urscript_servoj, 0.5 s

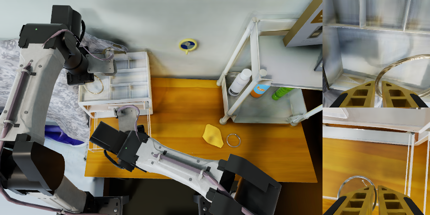R joints 63 103 69 -35 23 49, 240 96 88, 50 11 -86, 17 -98 -3, 4. L joints -2 107 104 -75 -1 80, 396 219 196, 22 1 -98, -97 -13 -22, 6. Camera 65 -4 776, 35 0 -94, -1 -100 0
servoj([1.0950, 1.8033, 1.2123, -0.6144, 0.4093, 0.8564]) # right
rq_move(245) # right
servoj([-0.0407, 1.8634, 1.8109, -1.3056, -0.0166, 1.3992]) # left
rq_move(238) # left

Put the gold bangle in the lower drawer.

servoj([1.1055, 1.9284, 1.2568, -0.6175, 0.4803, 0.9733]) # right
rq_move(252) # right
rq_move(246) # left
